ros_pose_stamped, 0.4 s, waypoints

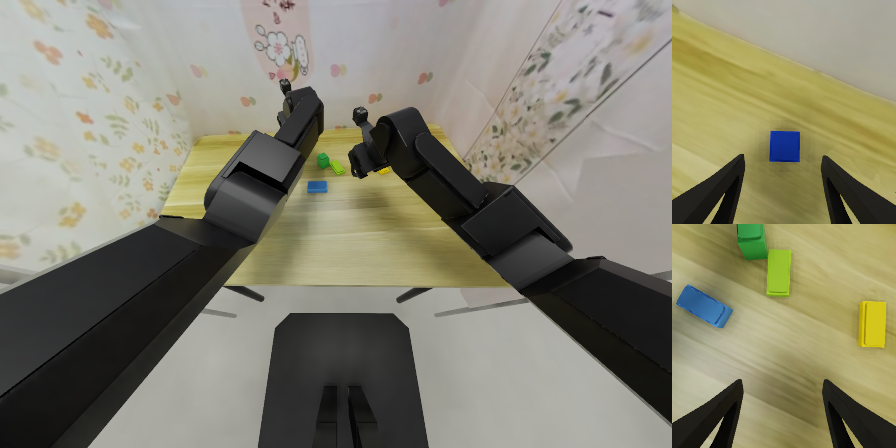R 602 -50 106, 38 22 -90, 50 -87 0, 60. L 795 156 83, 53 28 -80, 47 -88 0, 59. Base. Camera 220 24 466, 50 0 -86, 0 -100 0
right_pose: {position: {x: 0.6021, y: -0.0496, z: 0.1063}, orientation: {x: -0.941, y: -0.252, z: -0.217, w: 0.059}}
right_gripper: {position: 0.0601}
left_pose: {position: {x: 0.7952, y: 0.1561, z: 0.0829}, orientation: {x: -0.920, y: -0.231, z: -0.308, w: 0.075}}
left_gripper: {position: 0.0590}
base: {forward: 0.0000, left: 0.0000, turn_left: 0.000}

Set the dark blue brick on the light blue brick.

right_pose: {position: {x: 0.6020, y: -0.0498, z: 0.1060}, orientation: {x: -0.942, y: -0.251, z: -0.216, w: 0.060}}
right_gripper: {position: 0.0595}
left_pose: {position: {x: 0.8078, y: 0.1641, z: 0.0356}, orientation: {x: -0.918, y: -0.227, z: -0.313, w: 0.084}}
left_gripper: {position: 0.0599}
